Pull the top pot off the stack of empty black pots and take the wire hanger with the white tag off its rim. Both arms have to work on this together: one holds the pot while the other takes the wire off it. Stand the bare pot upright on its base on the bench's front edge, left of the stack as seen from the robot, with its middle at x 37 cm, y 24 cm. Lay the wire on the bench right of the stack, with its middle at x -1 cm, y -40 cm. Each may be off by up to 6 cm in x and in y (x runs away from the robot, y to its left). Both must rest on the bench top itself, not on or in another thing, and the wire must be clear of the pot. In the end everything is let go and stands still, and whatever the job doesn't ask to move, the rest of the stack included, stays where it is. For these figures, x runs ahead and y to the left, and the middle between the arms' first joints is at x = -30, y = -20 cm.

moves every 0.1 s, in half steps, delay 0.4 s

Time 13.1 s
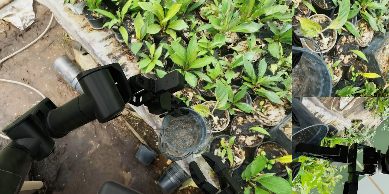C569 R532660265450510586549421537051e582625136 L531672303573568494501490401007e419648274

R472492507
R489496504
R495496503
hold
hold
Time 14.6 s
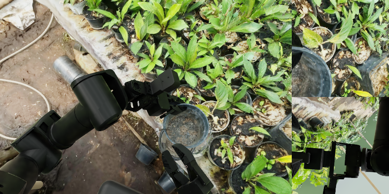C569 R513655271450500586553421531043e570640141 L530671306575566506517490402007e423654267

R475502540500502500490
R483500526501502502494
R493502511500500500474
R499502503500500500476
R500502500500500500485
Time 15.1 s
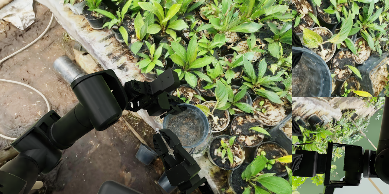C569 R506655283451500587553421530027e563648148 L530671306575566506517490402007e423654267

R503502501
hold
hold
R503494501
R503488501
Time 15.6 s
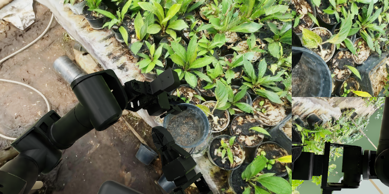C569 R504655285451500587553421530002e561651151 L530671306575566506517490402007e423654267

R503472501
R502464499
R498468497
R499480498
R499492498
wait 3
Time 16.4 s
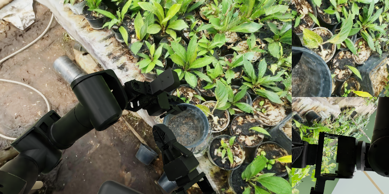C569 R505649285452500588553420529002e562650150 L530671306574566506517490402007e423654267

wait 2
R506500494496500498498 L492500510500494500495
R513500487495500496498 L482500517500490500495
R529502474493500492498 L459498541500480500495
R540510465487500487498 L441498561500472500495
R552522458482498481498 L418498581500464500495
R558532452478498478498 L407498590499458498495
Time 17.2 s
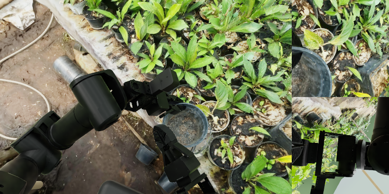C569 R506648284452502588552420531002e564648148 L528671308574567508520490403007e422654265

R560552455473498474498 L400500594499454498495
R554564459471498471498 L399502592499454498495
R553574464470498469498 L398506595500452500495
R549578469471498471498 L399514592498450501495
R550580470471498471498 L400520590497450499495
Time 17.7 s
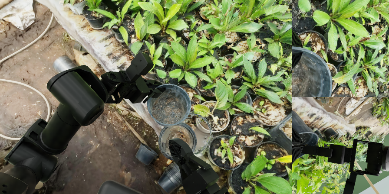C569 R518655274453524585539420544002e573637141 L510671326569567529547490413007e419657260

R551584468470498469498 L399522592497450499495
R553586468471498471498 L401522591499450498495
R551586468471498471498 L402520593501450497495
R555590467471498471498 L401522591499450498495
R552590467472498472498 L402520590499450498495e531492526
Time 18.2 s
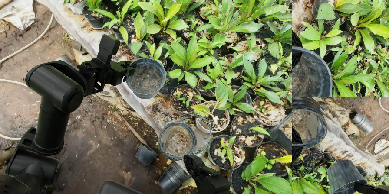C569 R533678264464562570514429569002e583628140 L480675353546567558583490445007e422659256

R555592467472498472498 L407524590501450497495e523488531
R552592469473498474498 L408534587499452498495
R545590478478500478498 L423554578498460497495
R535590484481500483498 L430566574501466497495
R521588492488498488498 L437590563497472499495e487482533
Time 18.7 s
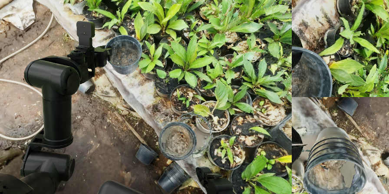C569 R547702254483585549496449586002e586629145 L454681377515566574599490489007e431658259

R514584501493498492498 L447604557497476499495e478478541
R506578506 L456608544498482501495
R500570512 L473606532497488499495
R497558511 L486590520497494499495
R499550510 L493574509
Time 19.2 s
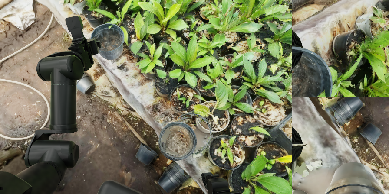C569 R555722250495593537489463592002e584636151 L437697394495566575598488517007e433654267

R501534509 L501552502
R500522507 L502536499e492484521
R497512506 L502516503e489486516
R498506504 L498510501
R498502504 L501504502
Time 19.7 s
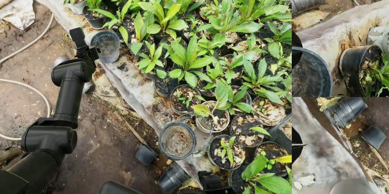C569 R556737252496593536489464593002e579643155 L431720400489566574596488525007e432649275

L502504499
L501504497
L501504497
L501504497
L501504497
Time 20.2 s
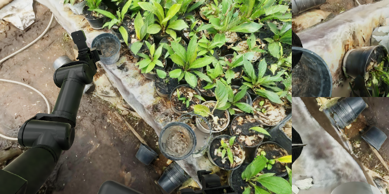C569 R556740253496593535489464593002e578644157 L431723401489566574596488525007e431647277

L501504497
L501504497
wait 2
R500500500500500500521 L502502499498498501523
R500498500500500500521 L502500499498498501523
R500498500500500500522 L503496501500500500524
R500498500500500500513 L500490504502500499513
R501486495500500500510 L502480496502500499509
R501474490500500500506 L503468489
R504448479500502500512 L504438472502498499509e467536448
R503428470500502500510 L507416456502498499507e458540437
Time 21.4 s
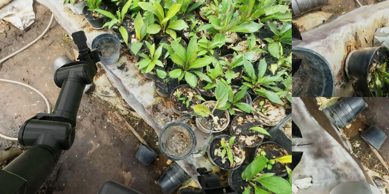C569 R555740253496593536489464593023e579644156 L431724400488567573596489525030e431647277

R502418468500500500516 L507404456505502501512
R501418467498500501512 L508406454504502500509
R502440476500500500511 L501428467503500501508
R500462484500498500506 L500450481
R498484489 L500476493e484502493
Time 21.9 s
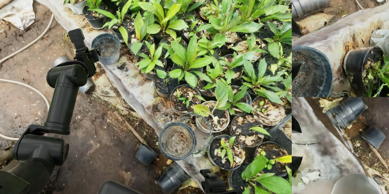C569 R556728249496593536489464593038e583638152 L432712392489568573596489526043e426654267

R501494497 L500488500e483498499
L495494503
L499494503
L498494504
L498494504
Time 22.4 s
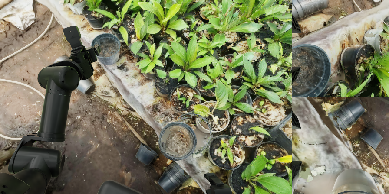C569 R556717245496593535488464593050e588629148 L434700386489567573596489525052e423657260

L498494504
L499496503
L499496503
hold
hold
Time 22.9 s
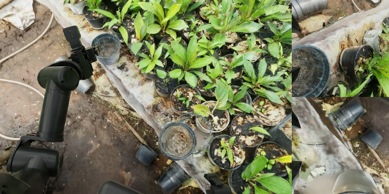C569 R556717245496594535489465593050e588629148 L433699386489567573596489525052e422657260

hold
hold
hold
hold
hold
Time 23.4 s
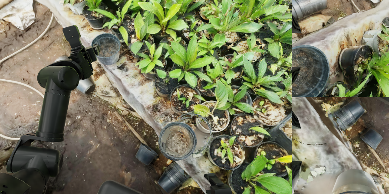C569 R556717245496594535489465593050e588629148 L433699386489567573596489525052e422657260

hold
hold
hold
hold
hold
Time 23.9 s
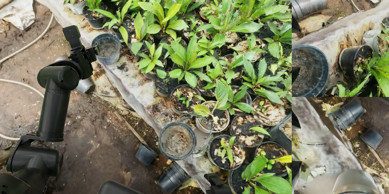C569 R556717245496594535489465593050e588629148 L433699386489567574596489525052e422657260

hold
hold
hold
hold
hold
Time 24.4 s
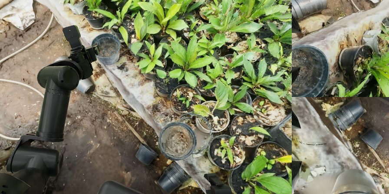C569 R556717245496594535489465593050e588629148 L433699386489567574596489525052e422657260

done
